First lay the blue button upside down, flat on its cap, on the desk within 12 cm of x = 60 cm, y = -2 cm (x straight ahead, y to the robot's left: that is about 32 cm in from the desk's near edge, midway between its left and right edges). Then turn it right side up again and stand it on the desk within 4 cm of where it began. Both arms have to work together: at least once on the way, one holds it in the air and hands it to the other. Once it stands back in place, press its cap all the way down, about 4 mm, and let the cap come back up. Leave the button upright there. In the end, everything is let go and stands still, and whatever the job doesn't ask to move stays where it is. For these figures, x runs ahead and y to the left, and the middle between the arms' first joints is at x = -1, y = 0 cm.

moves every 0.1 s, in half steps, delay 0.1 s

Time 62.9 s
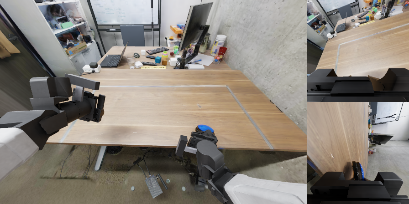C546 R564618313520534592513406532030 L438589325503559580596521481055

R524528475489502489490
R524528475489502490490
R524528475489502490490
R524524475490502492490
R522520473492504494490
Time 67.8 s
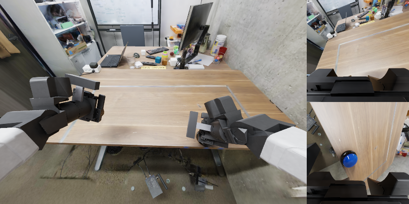C546 R569604308519584551522446581060 L438589325503559580596521482055

R488518540487492512500
R490514532490492511500
R491512527492494510500
R492510525494496510500
R492508525496496507500
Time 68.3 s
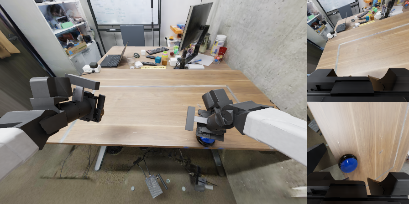C546 R569611314514591540522458588060 L438589325503559580596521482055

R492506523498496507500
R494506522500496506500
R496506522500498506500
R496502522500498506500
R493496520502498506500
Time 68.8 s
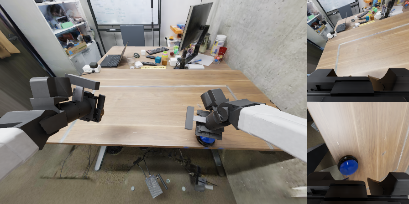C546 R570614316513592536522462590060 L438589325503559580596521482055

R493492519503498505500
R492492515503498505500
R492492515503498505500
R492492515503498505500
R492492515503498505500
R492494515503498505500
R492492515503498505500
R495494512
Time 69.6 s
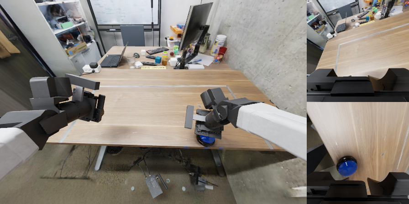C546 R569614317512592536523462590060 L438589325503559580596521482055

R494496510
R496496509
R496496509
R496496509
R496496509
R496496509
R496496509
R498498507
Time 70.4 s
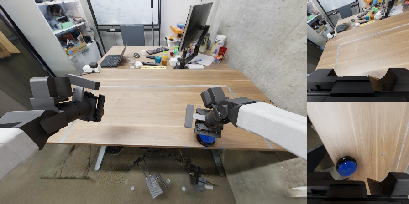C546 R569613317511592537523462590060 L438589325503559580596521482055

hold
hold
hold
R490506511509500502500
R482512519516500504500
R485528506507500502500
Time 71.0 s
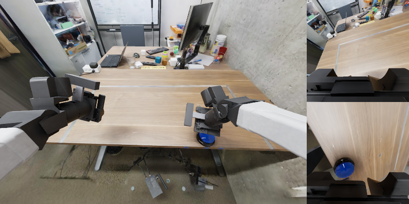C546 R568612321510590542523457587060 L438589325503559580596521482055

R494548479489502499500
R497560466481500497500
R497562468479500497500
R496560464479500497500
R498558461478500496500
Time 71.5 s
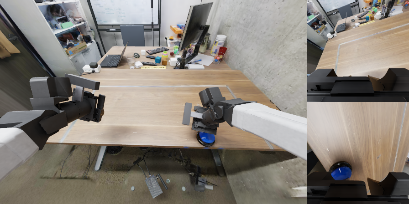C546 R568615324509590543523456587060 L438589325503559580596521482055

R500552461480500495500
R499550459481500497500
R499548457481500497500
R498552455478500496500
R499550457478500496500
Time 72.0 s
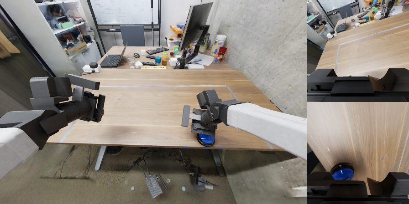C546 R568620323510592538523461589060 L438589325503559580596521482055

R498540461483500498500
R499530465487502499500
R499530465487502499500
R499532465487502499500
R499532465487502499500
R499532465487502499500
R499532465487502499500
R499532465487502499500
R499530465487502499500
R499530465487502499500
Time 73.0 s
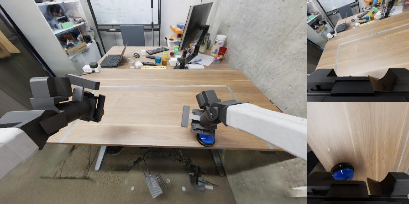C546 R568620323511592538522460589059 L438589325503559580596521482055

R499530467488502501500
R499530467488502501500
R499530467486502502500
R499530467488502501500
R499530467488502501500
R499530467488502501500
R499530467488502501500
R499530467488502501500
R500500500500500500500
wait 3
R499476498
R499452498
R498412501
R495370514511500501500
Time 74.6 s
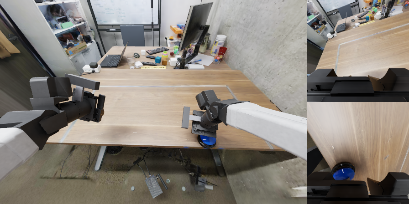C546 R568620320513593534521464591059 L438589325503559580596521482055

R491350519518500504500
R489342520524500504500
R490366515524500504500
R489394513520500505500
R492426510518500504500
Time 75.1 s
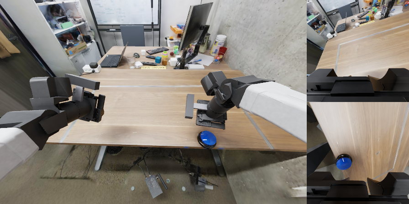C546 R568601319512594531521467592059 L438589325503559580596521482055

R494446510515500502500
R494454508515500502500
R494454508515500502500
R494454510515500502500
R494456510515500502500
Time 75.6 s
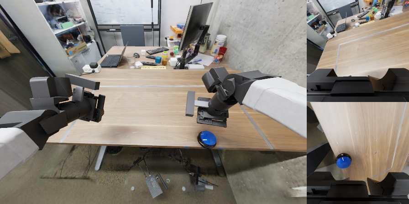C546 R568597319512594532521466592059 L438589325503559580596521482055

R496454509515500502500
R496454509515500502500
R494454510515500502500
R496456509515500502500
R496454509515500502500
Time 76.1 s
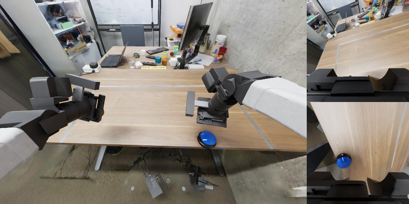C546 R568597319512594532521466592059 L438589325503559580596521482055

R494454510515500502500
R494456510515500502500
R500500500500500500500
hold
hold
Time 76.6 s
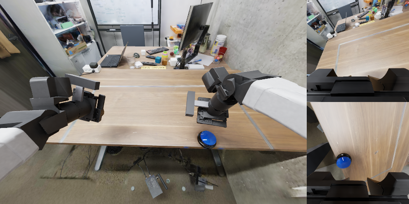C546 R568597319512594532521466592059 L438589325503559580596521482055

hold
hold
hold
hold
hold
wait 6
done
